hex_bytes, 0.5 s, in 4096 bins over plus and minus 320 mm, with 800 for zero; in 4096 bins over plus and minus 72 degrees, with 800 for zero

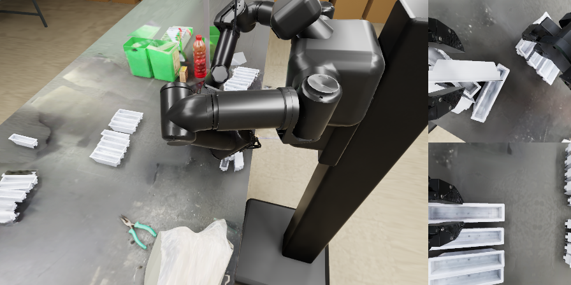R -115 847 831, -37 93 4, 11 0 99, 28. L 44 822 717, -22 87 44, 85 -5 53, 60. Camera 893, 0 73 68, 100 0 0

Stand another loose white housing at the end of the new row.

7F47FE8268057FC7FF94E7EC7FF8238007F57FCB24
